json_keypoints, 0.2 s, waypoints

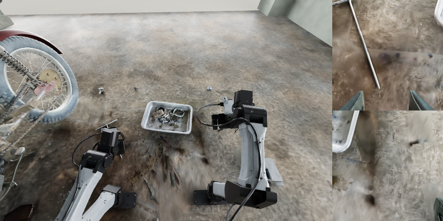R 276 -294 310, 46 0 -89, 3 -100 1, 98. L 226 245 209, 62 14 -77, 20 -98 -1, 41. Camera -101 -7 892, 62 -2 -78, -3 -100 -1
{"right": {"points": [220.8, -294.5, 416.7, 274.5, -235.3, 309.4, 277.8, -353.5, 311.1]}, "left": {"points": [151.9, 228.6, 302.4, 232.0, 215.2, 209.0, 220.0, 274.8, 209.9]}}

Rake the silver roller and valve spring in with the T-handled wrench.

{"left": {"points": [130.7, 208.7, 230.4, 222.3, 227.2, 149.6, 193.0, 279.0, 150.1]}}
